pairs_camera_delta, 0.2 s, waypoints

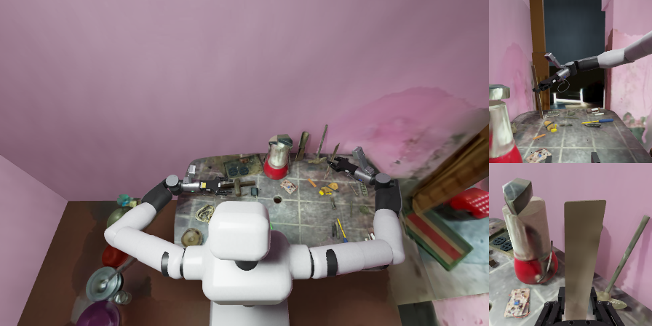R 443 -12 1273, -62 -38 69, 75 -53 38, 30. L -70 108 1186, 100 2 0, -2 84 -54, 52. Camera 1294, -2 -54 -84

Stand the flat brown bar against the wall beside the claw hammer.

R: position x=+22 y=-15 z=+13 rotation rx=-0.3 ry=+3.0 rz=+3.8 grip=-30 | L: position x=-6 y=-2 z=+2 rotation rx=-0.2 ry=-0.5 rz=-0.6 grip=+1
